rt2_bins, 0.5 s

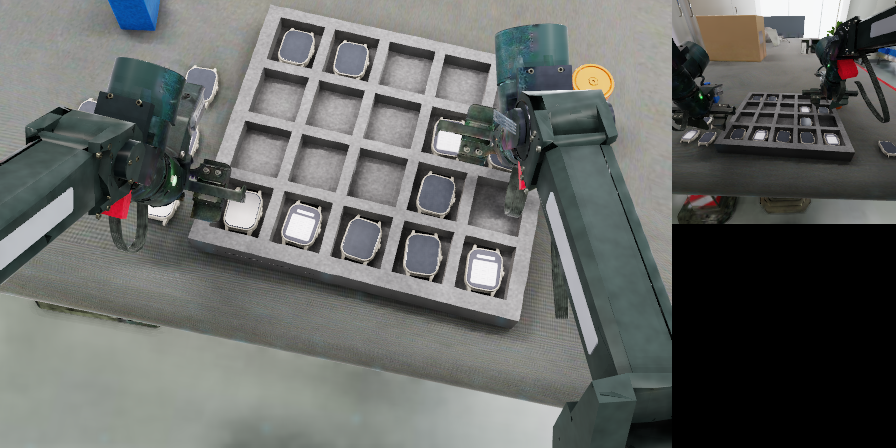R 585 -105 47, 40 -1 -92, 2 100 0, 41. L 456 236 49, 31 -2 -95, 2 100 -1, 50. Camera 178 1 803, 34 8 -94, 22 -97 0

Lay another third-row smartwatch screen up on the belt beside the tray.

0 128 128 125 128 128 128 138 128 128 128 128 128 128 106
